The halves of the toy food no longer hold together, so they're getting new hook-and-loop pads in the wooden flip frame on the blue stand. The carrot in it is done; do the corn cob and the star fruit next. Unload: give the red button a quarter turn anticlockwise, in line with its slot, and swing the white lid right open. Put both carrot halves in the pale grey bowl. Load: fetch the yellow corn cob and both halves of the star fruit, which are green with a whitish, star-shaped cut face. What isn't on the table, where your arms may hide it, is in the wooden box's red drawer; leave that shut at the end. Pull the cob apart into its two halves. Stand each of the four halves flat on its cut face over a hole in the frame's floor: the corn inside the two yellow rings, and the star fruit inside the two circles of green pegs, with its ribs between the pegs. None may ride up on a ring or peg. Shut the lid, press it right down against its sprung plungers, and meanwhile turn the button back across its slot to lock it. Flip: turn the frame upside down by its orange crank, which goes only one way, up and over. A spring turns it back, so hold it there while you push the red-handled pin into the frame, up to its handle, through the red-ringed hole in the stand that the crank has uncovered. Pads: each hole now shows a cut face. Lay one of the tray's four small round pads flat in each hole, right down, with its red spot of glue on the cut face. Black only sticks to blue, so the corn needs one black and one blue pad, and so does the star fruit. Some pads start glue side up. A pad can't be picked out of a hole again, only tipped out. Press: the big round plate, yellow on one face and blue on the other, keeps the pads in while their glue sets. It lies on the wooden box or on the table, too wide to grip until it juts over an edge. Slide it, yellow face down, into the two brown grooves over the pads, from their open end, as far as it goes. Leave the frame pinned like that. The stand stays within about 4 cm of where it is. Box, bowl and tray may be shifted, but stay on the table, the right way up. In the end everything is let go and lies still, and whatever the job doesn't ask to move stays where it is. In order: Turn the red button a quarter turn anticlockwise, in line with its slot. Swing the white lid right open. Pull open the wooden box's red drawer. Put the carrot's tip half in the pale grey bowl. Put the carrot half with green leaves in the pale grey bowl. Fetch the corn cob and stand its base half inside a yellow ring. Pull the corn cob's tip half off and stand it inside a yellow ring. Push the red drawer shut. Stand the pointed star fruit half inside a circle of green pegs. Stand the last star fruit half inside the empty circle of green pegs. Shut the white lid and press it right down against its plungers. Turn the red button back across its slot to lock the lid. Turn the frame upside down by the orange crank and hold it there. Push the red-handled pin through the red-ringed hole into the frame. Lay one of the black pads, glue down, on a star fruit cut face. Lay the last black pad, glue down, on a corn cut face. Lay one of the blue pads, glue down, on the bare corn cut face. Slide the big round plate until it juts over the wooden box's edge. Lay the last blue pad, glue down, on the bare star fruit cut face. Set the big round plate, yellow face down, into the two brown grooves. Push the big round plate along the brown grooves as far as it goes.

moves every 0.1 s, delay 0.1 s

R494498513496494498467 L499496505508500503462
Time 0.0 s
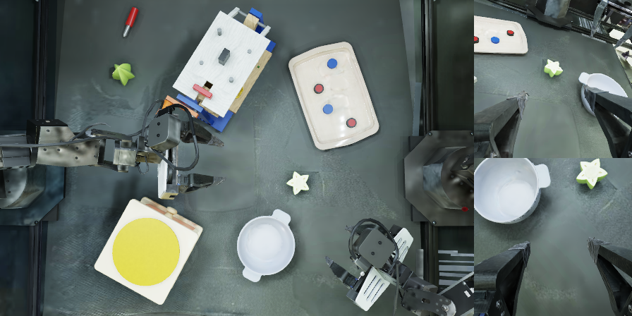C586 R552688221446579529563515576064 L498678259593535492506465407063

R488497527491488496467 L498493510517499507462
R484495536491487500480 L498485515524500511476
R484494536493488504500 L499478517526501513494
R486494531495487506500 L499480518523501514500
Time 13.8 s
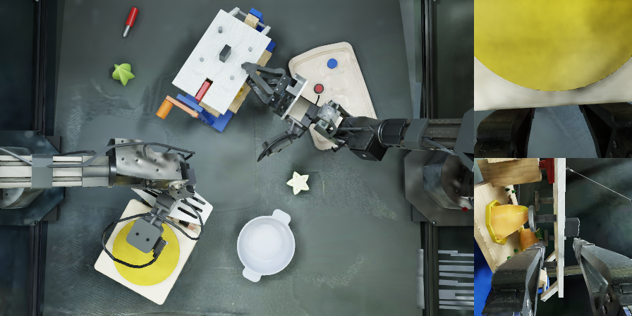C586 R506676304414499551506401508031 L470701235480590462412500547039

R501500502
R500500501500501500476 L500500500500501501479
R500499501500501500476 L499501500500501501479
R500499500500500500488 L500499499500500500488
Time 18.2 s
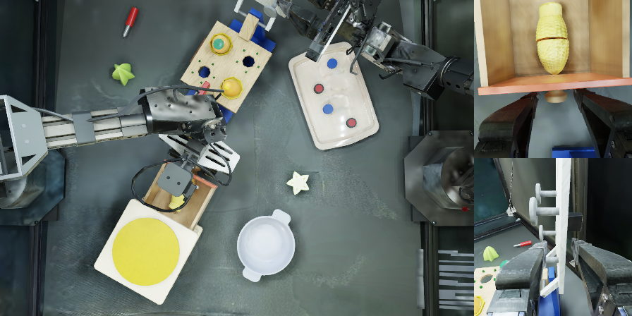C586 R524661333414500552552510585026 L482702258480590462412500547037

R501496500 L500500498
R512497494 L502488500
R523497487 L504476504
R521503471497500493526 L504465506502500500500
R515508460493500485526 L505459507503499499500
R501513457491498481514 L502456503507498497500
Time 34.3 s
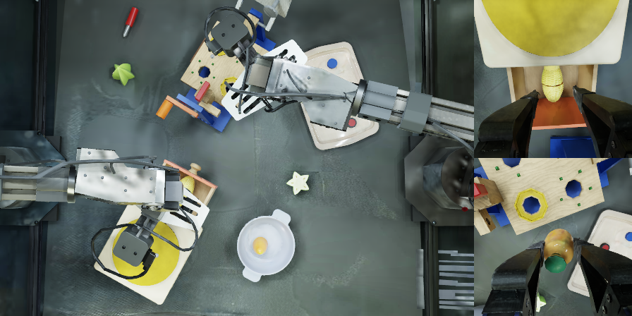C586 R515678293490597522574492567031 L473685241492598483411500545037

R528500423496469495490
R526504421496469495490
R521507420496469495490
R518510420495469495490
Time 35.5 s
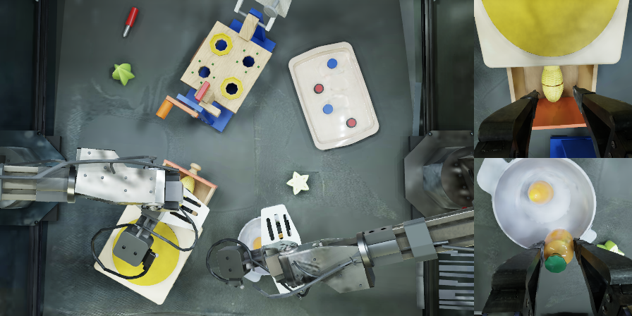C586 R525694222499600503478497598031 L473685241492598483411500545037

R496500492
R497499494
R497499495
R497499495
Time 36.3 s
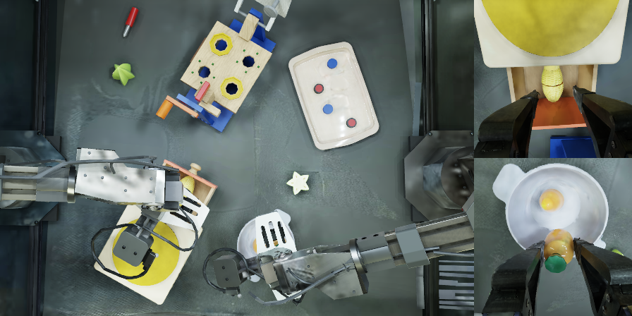C586 R523695219499600501476499597031 L473685241492598483411500545037

R500510498 L500511498
R500521498 L499523496
R500528499 L498529495
R503532501 L498528493
R504528502 L498527494
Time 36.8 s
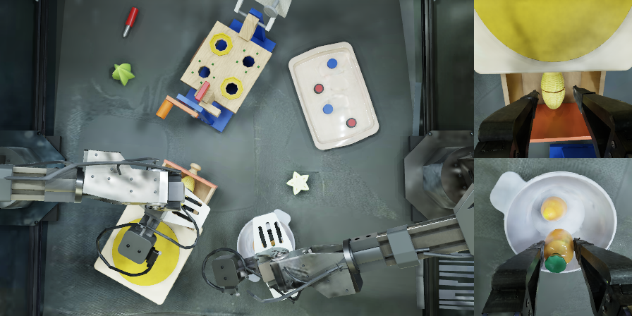C586 R522701218498600500475499597031 L473692241492598484410500544037

R504523502 L497526493
R504514502 L497525494
R504508502 L497523493
R504505503 L497521494
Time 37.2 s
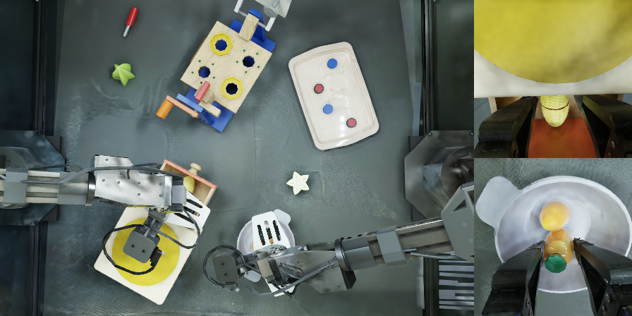C586 R522707218498600500475499597031 L472700239492598484410500544037

R504504503 L498518495
R503502501 L498512496
R502501501 L498507496
R501501501501500499514 L498503496
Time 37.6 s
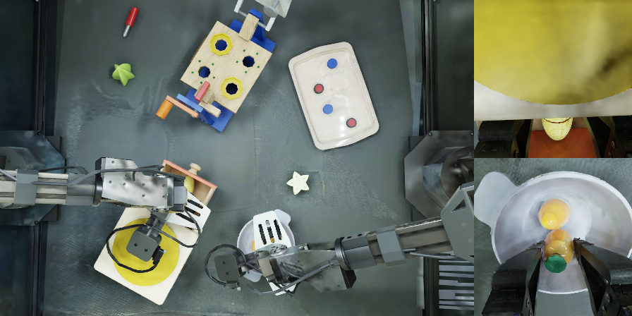C586 R523708218498600501475499597031 L472705239492598484410500544037

R500500501500500499510 L498502496
R500500500500499500507 L498502496
L498502496
L498501496
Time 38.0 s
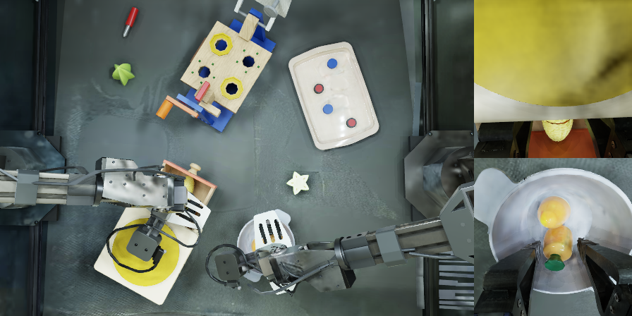C586 R523708219499600501475499597040 L472705239492598484410500544037

L499501496
R500486499 L499501497
R500473499 L499500498
R498455502499501501512
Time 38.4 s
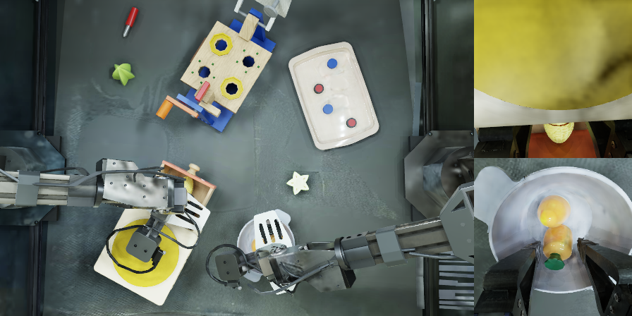C586 R524707219500600502475499597040 L472706238492598484411500545037

R497443502497502503512
R495435515492508507506 L500500500500499500462
R493431527488514510500 L501499500500499500462
R485429537485518513500 L501499501500499500474
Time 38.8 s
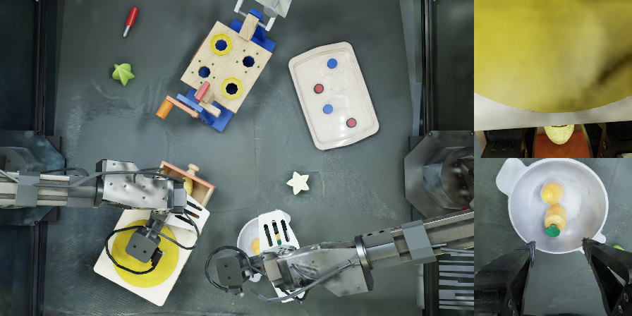C586 R524690220498600496479503598051 L471706238491598484411500545027

R480430539484518514500 L501499501500499500474
R473432536484517515500 L501499500500499500474
R468433534485516516500
R463435532486515517500
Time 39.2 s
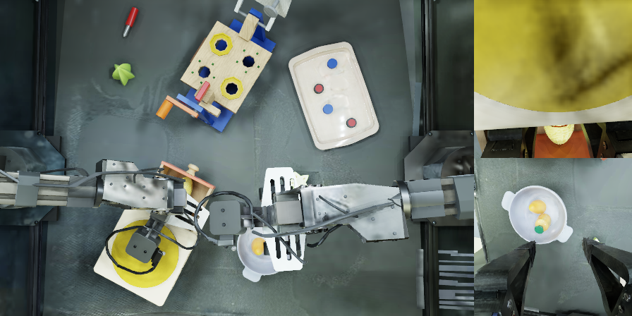C586 R517668233480596481498519598051 L471706238491598483411500545027

R460436531486515517500
R457439529487514518500 L501492501
R455444527488513517500 L501485500
R458455522490511514500 L502475500
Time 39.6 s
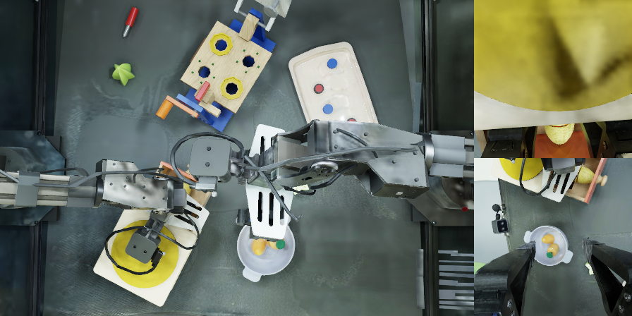C586 R503647244458586471509535593051 L471705238490598483410499544027

R463464518492509512500 L504468501
R477478511495505508500 L505462501
R488489507497503504500 L505458502
R494494503498502502500 L505456503
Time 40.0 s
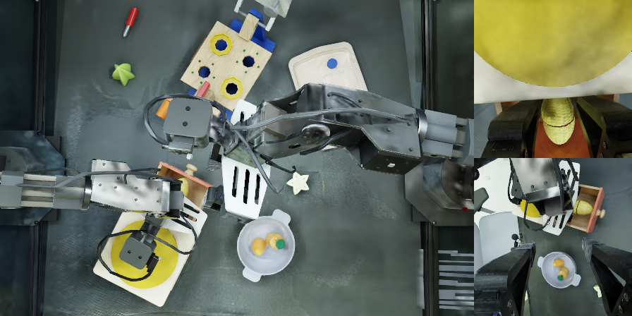C586 R493637249446578469512544589051 L470696237489598483410498544027

R496496503 L505455503501501497490
R496496503 L507453506506505493490
R496496503 L509451507510509488490
R498497503 L512453509517515481490
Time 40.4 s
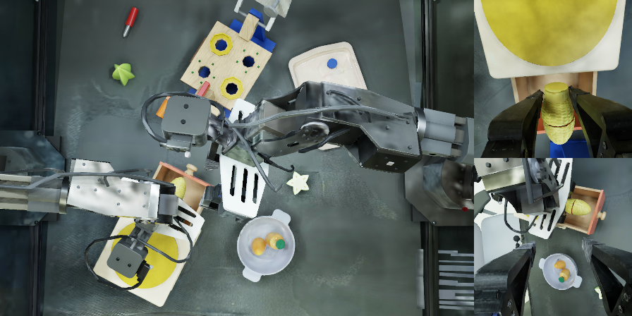C586 R492636249445577469512544589051 L471681238492599487412500547027

R499497502 L516456511523519476490
R499498501 L518458511526522474490
L518460512527523473490
L516463513527522474490
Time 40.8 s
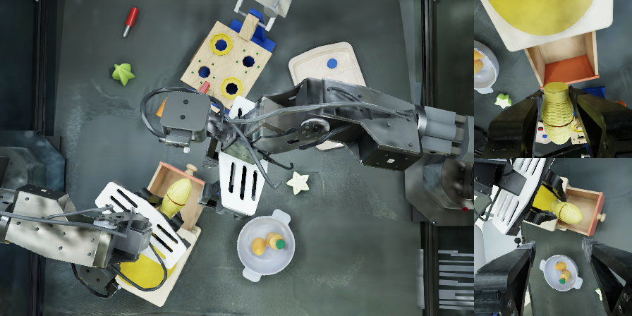C586 R492635250444577469512545588051 L475667240519598511426507567027

L515465513526521476490
L513471511522518480490
L511475510518515483490
L508484509512508490490
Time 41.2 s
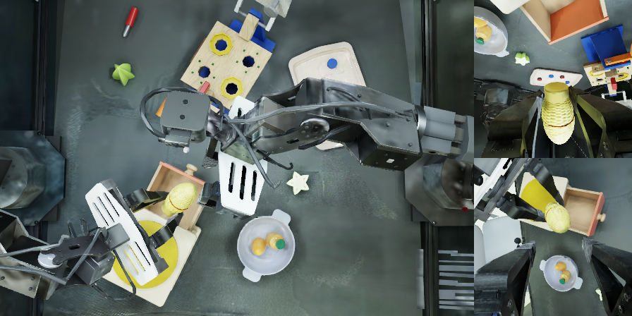C586 R492635250444577469512545588051 L479656242548583528445504584027

L505493506506504495490
L503498505503501498490
L502499504
L502498504
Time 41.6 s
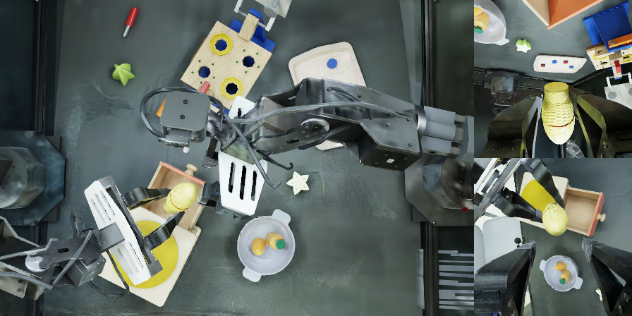C586 R492635250444577469512545588051 L480653243555578530449502586027

L502498503
L502499503
L501499502
hold
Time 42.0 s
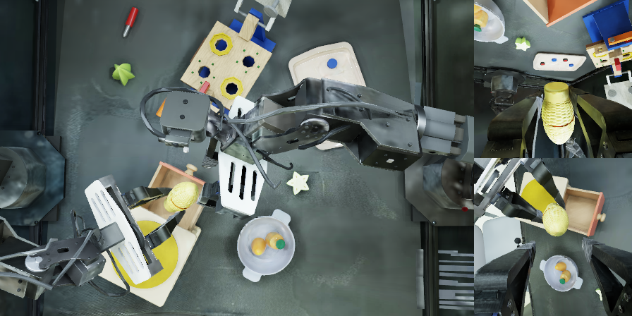C586 R492635250444577469512545588051 L481653244555577531450501586027

hold
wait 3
R494507497
R488515493499499500500
R484519491499498499500
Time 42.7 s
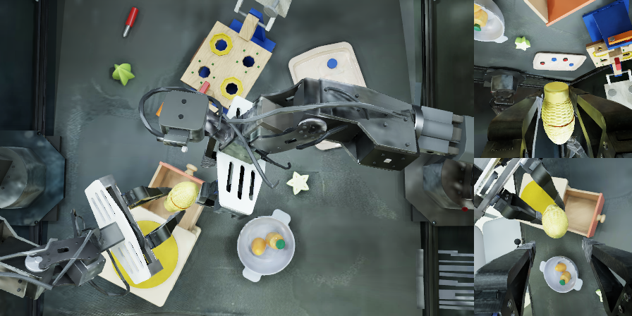C586 R490637250444577469513545588051 L481653244556577531450501586027

R485520489499497499500
R488515491
R491512493
R495505495
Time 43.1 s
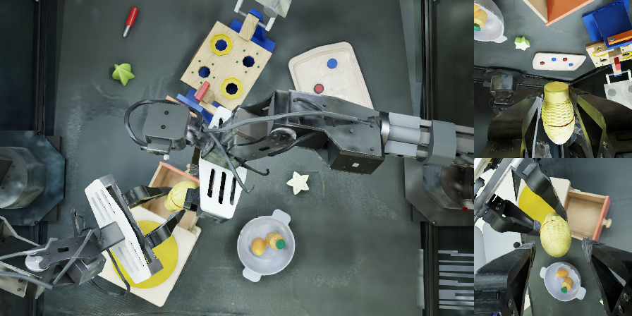C586 R486643247445577467513547588051 L481653244555577531449501586027

R498502496
R500500497
R500499498
R500500498
hold
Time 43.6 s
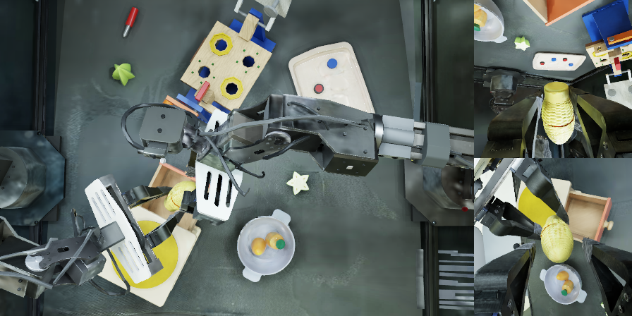C586 R485644246445577467512546588051 L481653244555577531449501586027

hold
hold
R500501499500500500460
R500500500500500500460
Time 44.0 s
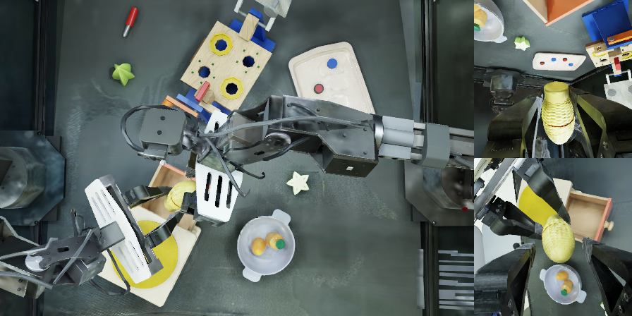C586 R485644246445577467511546588044 L481653244555577532449501586027

R500500500499500500464
R500501500499500499468
R501500500500500500468
R501499500500500500468
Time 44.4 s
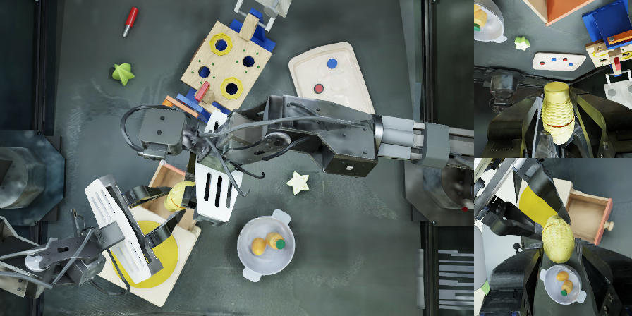C586 R485644246445577467511546588033 L481653244555577531450501586027

R505494503 L496506497
R509488505 L491513495
R513482508 L487517492
R515475508 L487517489
R510478510 L492510490
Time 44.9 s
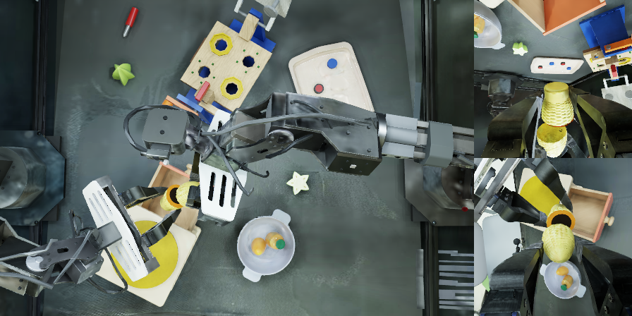C586 R487643246447578465511546588033 L478657244555577532448501586027

R505484507 L496505494
R503489505 L499501496
R502491504 L500500497
R502491503 L500499497
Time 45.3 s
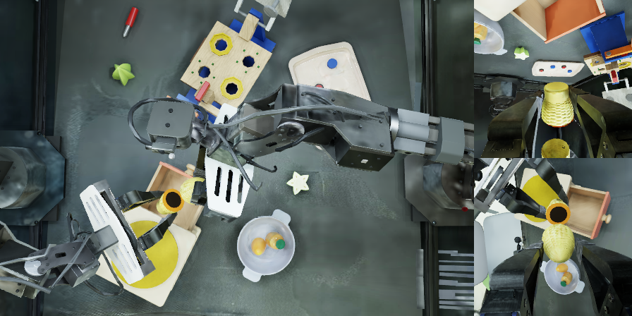C586 R489640248447578466511547588033 L477659242555577532449500586027

R502491504 L500499496
R501492503 L500500497
R501495502 L499499498
R501498502
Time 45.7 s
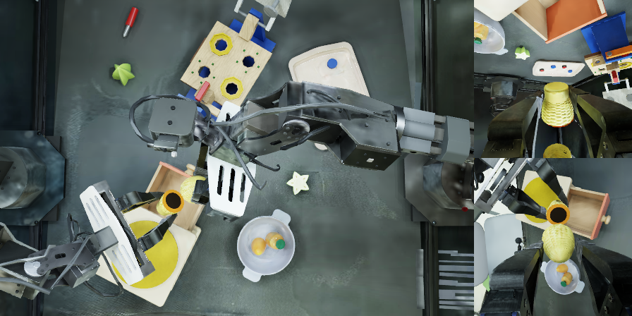C586 R489638248446577466511546588033 L477659242555577532449501586027

hold
hold
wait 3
R507508512503501496490 L491502507493498501490
R515516523506501493490 L482504516485496503490
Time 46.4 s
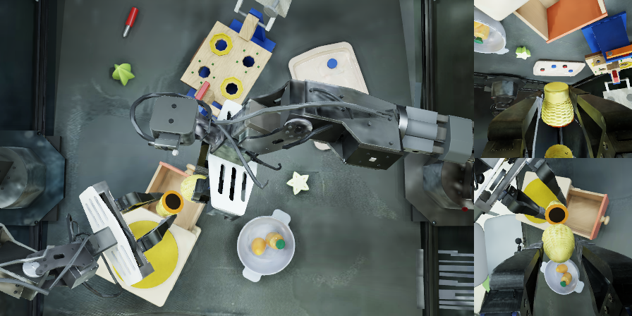C586 R489638249446577467511546588033 L476659241555578531449502586027

R523528539509501488490 L471504529474492504490
R529538550512501484490 L464506538466489505490
R529546558513501481490 L469506536468488504490
R526552560513501479490 L476506529472489503490
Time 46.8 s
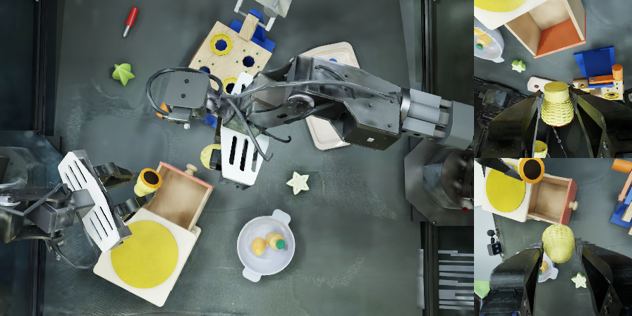C586 R497646263456587478518533593033 L466661251549586510443523579027

R520560561512502477490 L482507523475492503490
R515563561512502476490 L483506523476492503490
R504561558511502477490 L485506525476492503490
R496559554510501477490 L487506525476492503490
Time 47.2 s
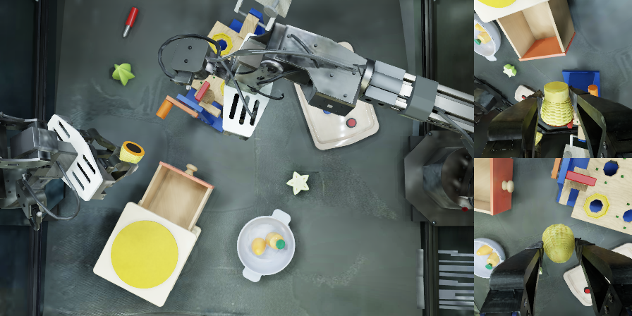C586 R503664284479598493527513595033 L458662261546588490436541564027

R493555538507501483490 L488506525476492503490
R495549524504500488490 L489506526476492503490
R497537511502500494490 L492506538469490504490
R498529505501500497490 L495506551462488504490
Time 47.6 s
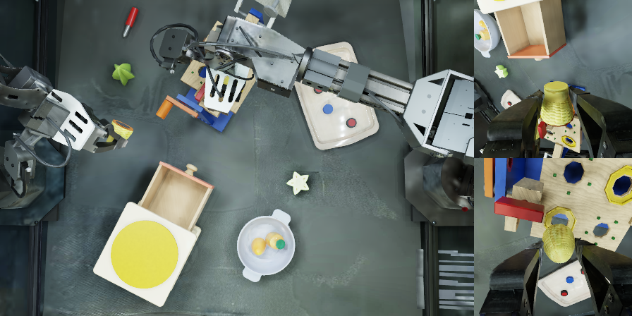C586 R502681297497600501530500595033 L453666270543585469428553545027

R500518502 L503506560457486504490
R502514500 L509506561456486503490
R503510500 L520505558457487503490
R503509499 L527505557458487503490
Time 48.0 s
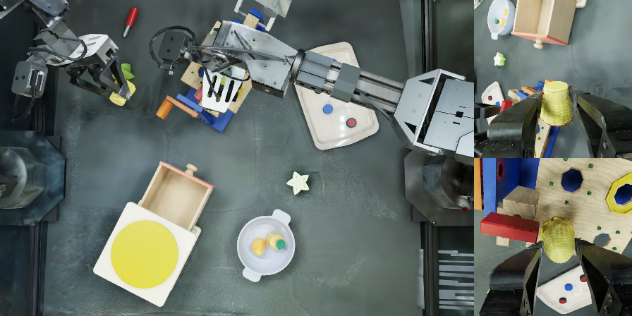C586 R501685298497600502530499595033 L454670290544565438419559504027

R503509500 L535504554458488503490
R503509499 L540503551458488503490
R503506499 L547501547459487502490
R501504500 L551499543460487502490
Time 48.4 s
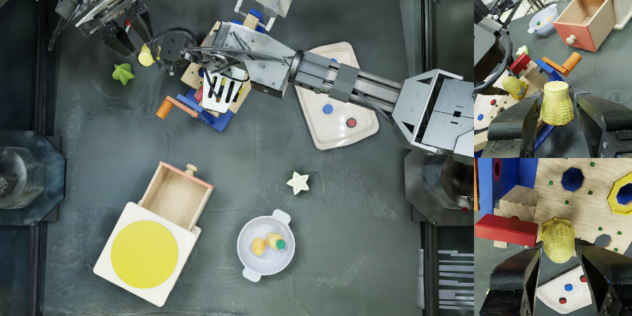C586 R501686298499600502530499596033 L466674308551530420417542463027

R500503500 L553497537461487501490
L554495531463488500490
L548493522469490499490
L540492517475492498490
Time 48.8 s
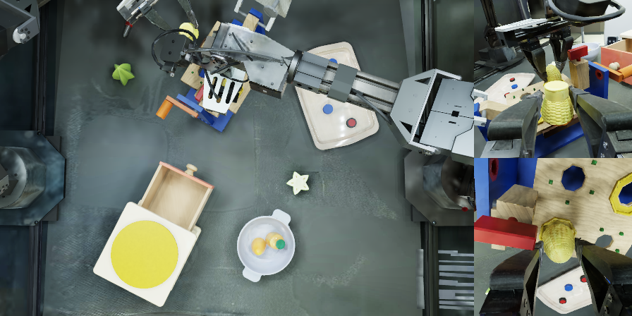C586 R501687298499600501530499596033 L484677320563495423423510437027

L524490512487494497490
L511489508496497496490
L503487506500498496490
L501488505501499497490
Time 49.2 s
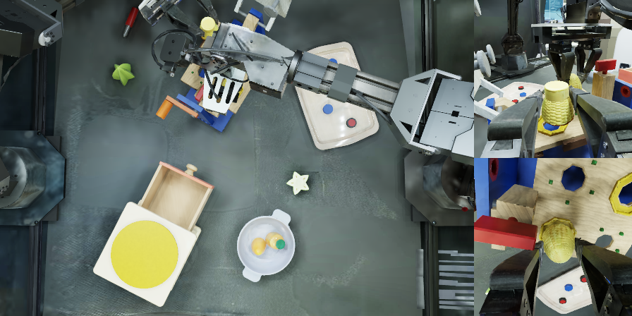C586 R501687298499600501530499596033 L492677322567483428426498432027

L501488504501499497490
L501488504502499497490
L500490503501499497490
L499492502
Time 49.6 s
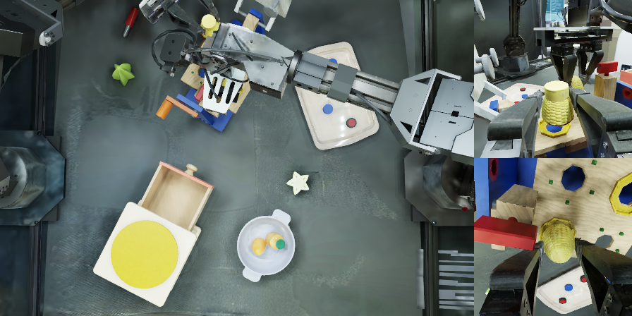C586 R501687298499600501530499596033 L492676323567482428427498432027

L499493502
L499494501
L499496501
L499496501
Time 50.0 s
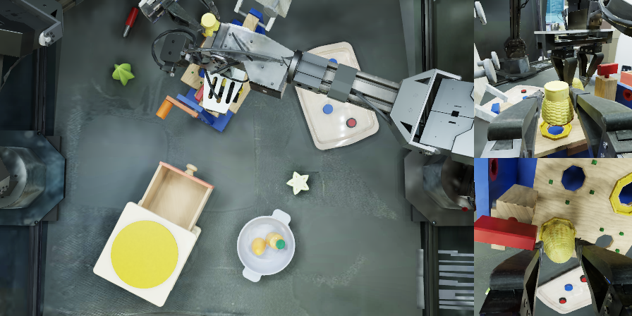C586 R502687298500600501530499596033 L492675323567481428427499432027

hold
hold
hold
hold
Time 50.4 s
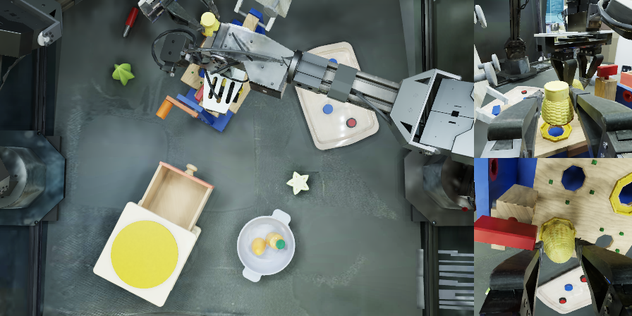C586 R501687298500600501530499596033 L492674323567481428427500432027

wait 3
R500502500501500501490
R502505500501500502490
R502507500
R503504500
R503500499
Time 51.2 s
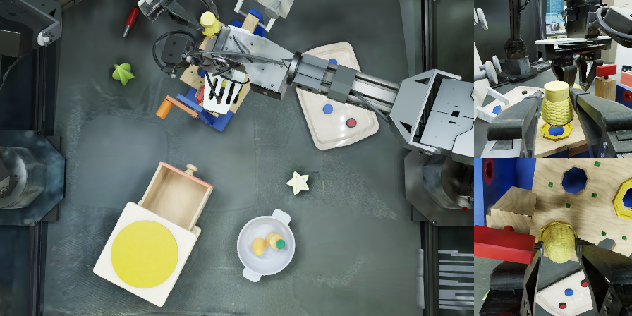C586 R501690298498600502530498596033 L492674323567481428427500432027

R503500498
R503500499
R504499498
R504499498
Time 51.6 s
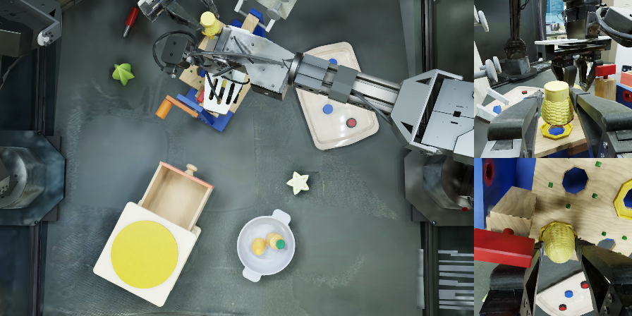C586 R501690298497600503530498596033 L492674323567481428427500432027

R504499498
R502499499
hold
R501500499500500500514
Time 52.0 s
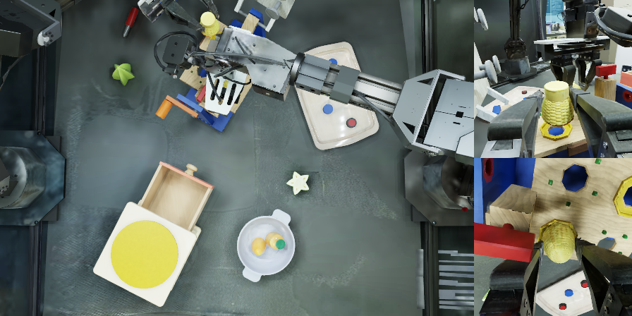C586 R502690298498600502530498596033 L492674323567481428427500432027

R501500499500500500511
R500499500500500500509
R498498500
R498498501
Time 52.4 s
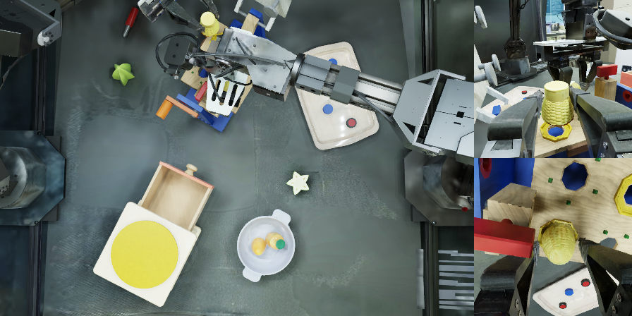C586 R502690298498600502530498596043 L492674323567481428427500432027

R498498501
R499484501
R498470500
R500461489498490502500 L510502493
R503457478496480504500 L518503485501499500490
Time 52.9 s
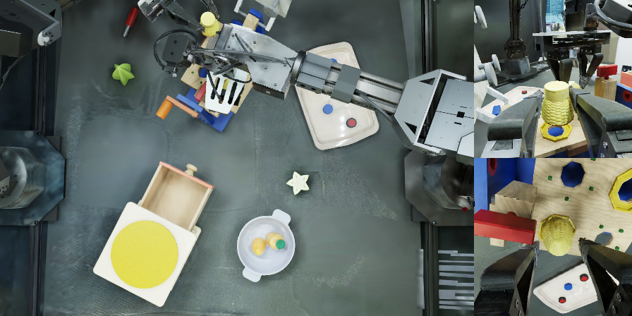C586 R503685298499600501528499596043 L492675323567481428427500431027

R500468462494468507500 L518512485
R496480451492461509500 L515521485
R490498445491458510500 L508523492
R484508445491458511500 L503524497
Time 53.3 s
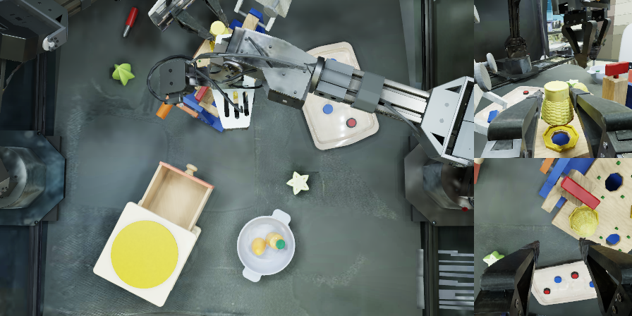C586 R502675286492599492488507599043 L497677320568482429428503431027

R477518451492459512500 L502518498
R472523455492459514500 L501512498
R469533463493461514500 L501510498
R467540469493463514500 L501510498
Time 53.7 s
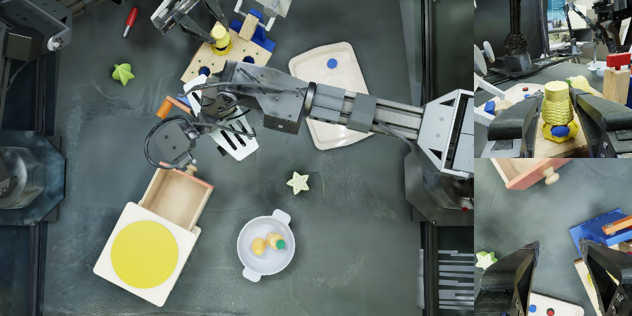C586 R493679269482596477437507577043 L497680320568482429428502431027

R470536478494470512500 L502510498
R473531484495475510500 L502510499
R484520490497486506500 L502506498
R493512494498495502500 L501503499
